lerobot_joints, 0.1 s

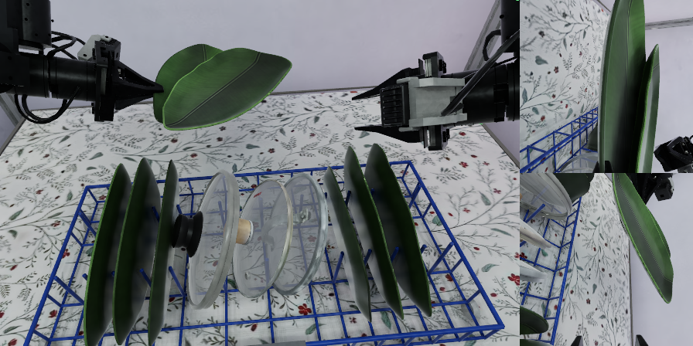R joints 20 87 62 -7 -38 -78, 364 -152 238, 42 81 -41, 63 7 77, 35. L joints -14 121 99 -16 50 -53, 500 142 207, 30 -87 -39, 2 -40 92, 2. Camera 37 -11 486, 69 -1 -73, -6 -100 -3
{"right_j1.pos": 20.3, "right_j2.pos": 86.5, "right_j3.pos": 62.3, "right_j4.pos": -7.0, "right_j5.pos": -38.0, "right_j6.pos": -78.1, "right_grip.pos": 37, "left_j1.pos": -14.2, "left_j2.pos": 120.6, "left_j3.pos": 98.5, "left_j4.pos": -15.5, "left_j5.pos": 50.4, "left_j6.pos": -52.7, "left_grip.pos": 2}

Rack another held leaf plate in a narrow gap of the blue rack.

{"right_j1.pos": 18.7, "right_j2.pos": 94.5, "right_j3.pos": 71.8, "right_j4.pos": -11.9, "right_j5.pos": -48.8, "right_j6.pos": -94.5, "right_grip.pos": 38, "left_j1.pos": -14.2, "left_j2.pos": 120.6, "left_j3.pos": 98.5, "left_j4.pos": -15.5, "left_j5.pos": 50.4, "left_j6.pos": -52.7, "left_grip.pos": 0}
